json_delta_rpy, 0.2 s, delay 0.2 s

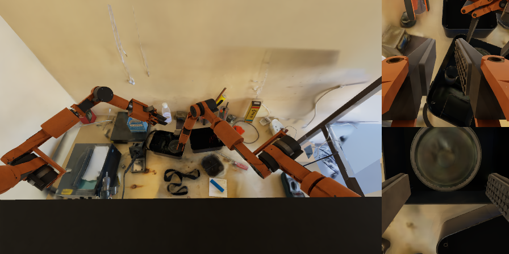R 489 60 70, 6 23 -97, 97 -23 1, 71. L 563 143 188, 13 -66 -74, -98 -19 0, 20. Base. Camera 62 4 886, 55 0 -83, -1 -100 0

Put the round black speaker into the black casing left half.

{"right": {"position": {"x": 0.0, "y": -2.8, "z": 12.6}, "rotation": {"roll": 1.4, "pitch": -0.5, "yaw": 0.0}, "grip": 1.00}, "left": {"grip": 0.30}}
